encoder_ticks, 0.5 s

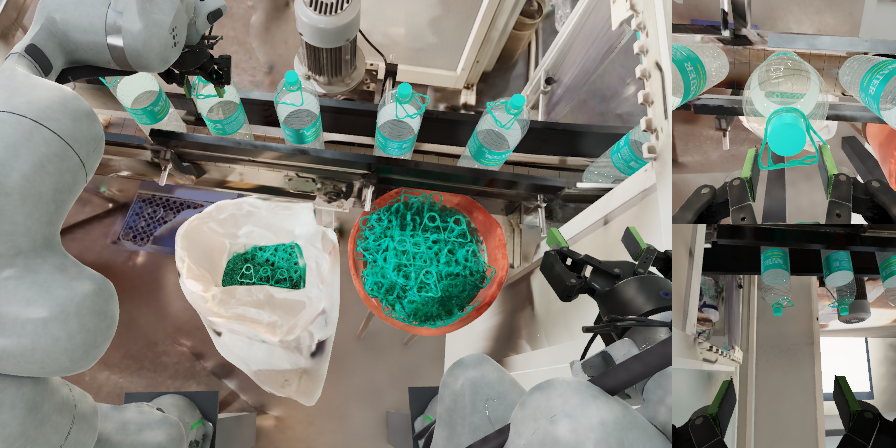R joints -50 -98 -1 -161 39 104 136, 239 -361 531, 83 -3 -56, 2 100 -2, 88. L joints -8 11 -1 -100 -1 115 -5, 626 201 311, 7 -2 -100, -5 -100 2, 56. Camera 50 -33 1084, 35 -2 -94, -2 -100 1
1485,936,2035,219,2490,3233,3597,88,1955,2172,2036,906,2041,3354,1986,56

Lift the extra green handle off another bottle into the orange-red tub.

1485,936,2035,219,2490,3233,3597,88,1953,2162,2038,949,2047,3300,1982,42
